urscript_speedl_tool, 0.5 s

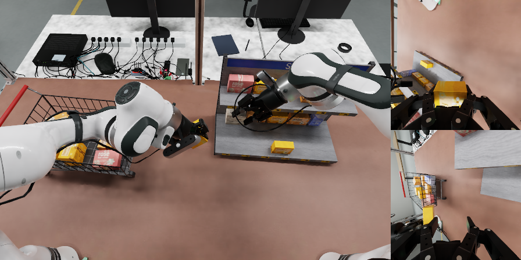R 167 678 482, -68 72 -11, 73 69 -1, 68. L 12 695 398, 48 87 12, -84 49 -22, 63. Camera 1011, 0 84 54, 100 0 0

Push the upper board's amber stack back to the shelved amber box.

speedl(in_tool([-0.014, -0.065, 0.056, 0.20, -0.12, 0.01]), a=5) # right
rq_move(61) # right
speedl(in_tool([0.000, -0.001, 0.001, 0.00, 0.00, 0.00]), a=5) # left
rq_move(190) # left
